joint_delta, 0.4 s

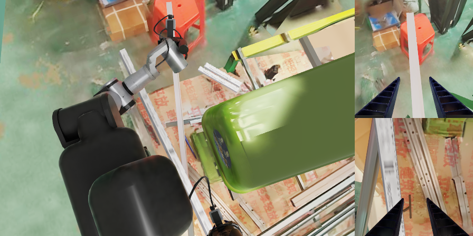R joints -18 -85 42 -132 -63 61 -125, 222 -279 112, 4 19 -98, 100 0 4, 44. L joints -13 24 18 -94 -12 81 34, 369 566 117, 27 64 -72, 92 -38 0, 57. Camera 156 15 1157, 8 18 -98, 92 -40 0

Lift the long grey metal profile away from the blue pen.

R445541518536482569459499 L457497499552474515470499
